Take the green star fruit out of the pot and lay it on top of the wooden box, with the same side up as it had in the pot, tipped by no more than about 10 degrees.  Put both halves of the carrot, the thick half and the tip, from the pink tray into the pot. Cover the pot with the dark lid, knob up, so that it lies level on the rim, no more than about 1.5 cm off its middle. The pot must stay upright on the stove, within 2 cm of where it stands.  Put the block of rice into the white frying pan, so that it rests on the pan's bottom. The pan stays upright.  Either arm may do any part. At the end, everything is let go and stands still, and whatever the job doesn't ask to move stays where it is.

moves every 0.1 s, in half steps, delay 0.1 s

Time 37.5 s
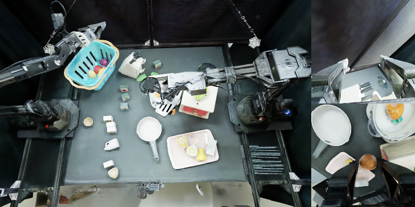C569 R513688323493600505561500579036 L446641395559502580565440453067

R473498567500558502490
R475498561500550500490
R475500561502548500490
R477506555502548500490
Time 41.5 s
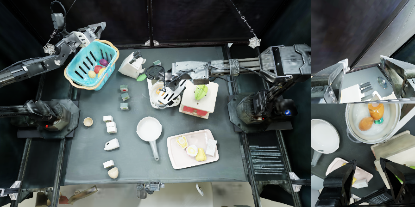C569 R520686327493600505556500583046 L446641395559502580565440453067

R565498431500424502500
R565504431500426500500
R565512431500426500500
R563516431498426500500
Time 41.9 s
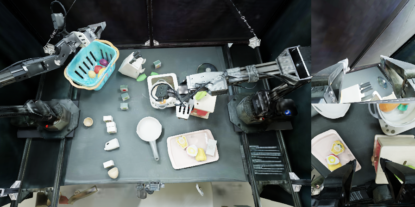C569 R529686316491600501518500598046 L446641395559502580565440453067

R563524433500426500505
R563530435500426500505
R565534435500424498500
R565534435500424498500
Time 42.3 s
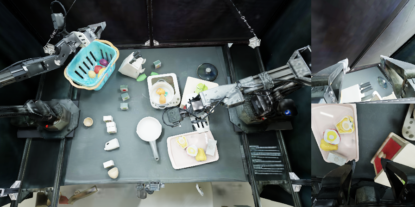C569 R540690305491600497472500596051 L446641395559502580565440453067

R565536435500426498500
R563536435498426500500
R563534435498424500500
R565536439500426498500
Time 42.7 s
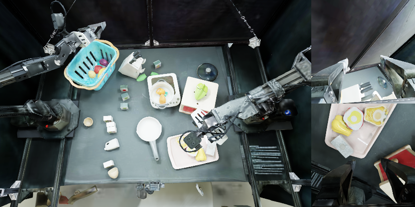C569 R550695293493600494432500573051 L446641395559502580565440453067

R561534445500434498500
R554530451500442498500
R540522464500456498500
R531518473500468498500
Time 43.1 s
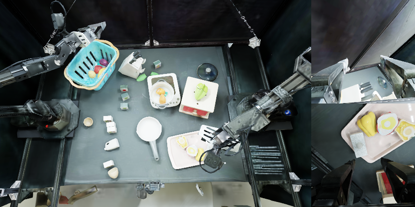C569 R559700284495599491409500542051 L446641395559502580565440453067

R523514487502482498500
R514512495502490498500
R512508497500494496500
R510508498
